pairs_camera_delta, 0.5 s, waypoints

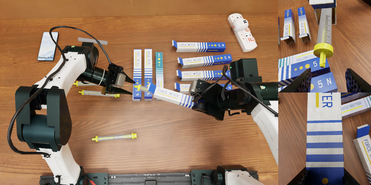R 197 39 664, -48 14 87, 31 -90 31, 32. L -34 -19 712, 89 31 33, -25 95 -20, 39. Camera 801, -1 -34 -94

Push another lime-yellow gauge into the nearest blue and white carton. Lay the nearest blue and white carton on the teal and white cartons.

R: position x=+0 y=+0 z=+0 grip=-3 | L: position x=+5 y=-3 z=-5 rotation rx=+2.2 ry=+2.7 rz=-0.2 grip=-1
